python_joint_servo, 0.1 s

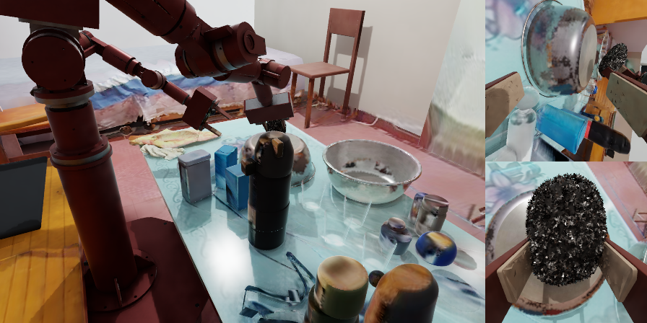R joints 153 -106 -126 -23 26 39 -35, 528 23 165, 46 36 -81, 81 -53 23, 51. L joints 72 78 -41 -68 -38 4 -66, 400 182 136, 63 -60 -50, 36 -34 87, 74. Camera 8 -832 590, 37 79 -49, 91 -42 0
right.servo_j([2.662, -1.857, -2.193, -0.402, 0.459, 0.681, -0.618])
right.gripper.move(0.051)
left.servo_j([1.249, 1.355, -0.723, -1.184, -0.661, 0.070, -1.159])
left.gripper.move(0.074)

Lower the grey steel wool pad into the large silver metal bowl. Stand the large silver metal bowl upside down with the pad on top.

right.servo_j([2.671, -1.869, -2.195, -0.352, 0.474, 0.646, -0.635])
right.gripper.move(0.014)
